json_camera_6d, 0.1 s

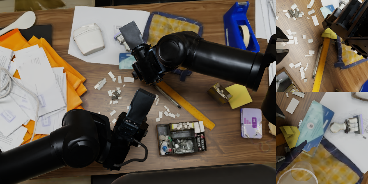R 35 -73 880, 5 -1 100, 89 -46 -5, 66. L 0 73 798, 21 -25 94, 88 46 -7, 13. Camera 911, 0 -21 -98
{"right": {"position": [0.035, -0.073, 0.880], "rotation": [-0.456, -0.890, 0.013, 0.888, -0.456, -0.055], "gripper": 0.066}, "left": {"position": [0.000, 0.073, 0.798], "rotation": [0.415, -0.851, -0.322, 0.885, 0.460, -0.075], "gripper": 0.013}}

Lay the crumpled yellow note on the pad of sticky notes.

{"right": {"position": [0.034, -0.073, 0.882], "rotation": [-0.469, -0.883, 0.010, 0.881, -0.469, -0.059], "gripper": 0.066}, "left": {"position": [0.000, 0.074, 0.798], "rotation": [0.416, -0.852, -0.319, 0.884, 0.460, -0.077], "gripper": 0.000}}
